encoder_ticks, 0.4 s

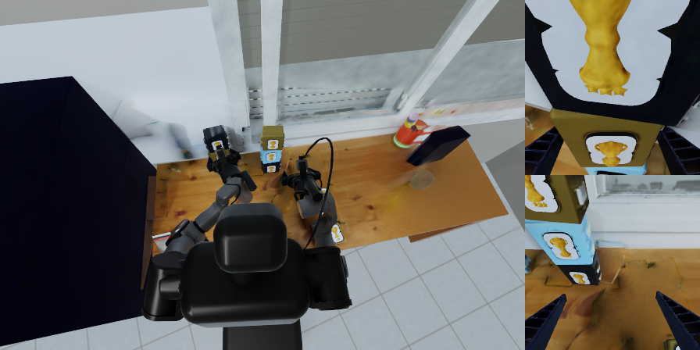R joints -10 -16 -1 -138 -15 82 -82, 445 -216 228, 82 12 -56, 14 -99 -1, 103. L joints -42 11 -38 -84 -39 79 15, 574 138 197, 88 37 -31, 39 -92 0, 95. Camera -36 -50 1242, 42 -1 -91, -5 -100 -1
1936,1869,2036,483,1878,2979,1110,103,1575,2175,1615,1088,1606,2950,2219,95

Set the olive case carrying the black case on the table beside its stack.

1960,1900,2177,565,2044,2790,1186,103,1548,2215,1578,1061,1653,2988,2205,70
